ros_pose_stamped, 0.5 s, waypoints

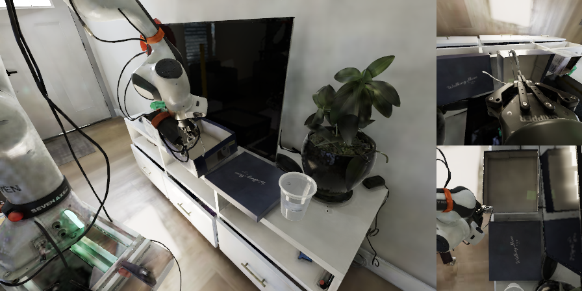R 461 -116 231, 41 27 -87, 24 89 39, 4. Camera -97 -589 633, 72 44 -54, 48 -88 -8
pose: {position: {x: 0.4608, y: -0.1156, z: 0.2310}, orientation: {x: 0.160, y: 0.954, z: 0.172, w: 0.187}}
gripper: {position: 0.0044}

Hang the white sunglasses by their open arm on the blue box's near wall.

pose: {position: {x: 0.4599, y: -0.0441, z: 0.2272}, orientation: {x: -0.122, y: 0.935, z: 0.223, w: 0.249}}
gripper: {position: 0.0006}
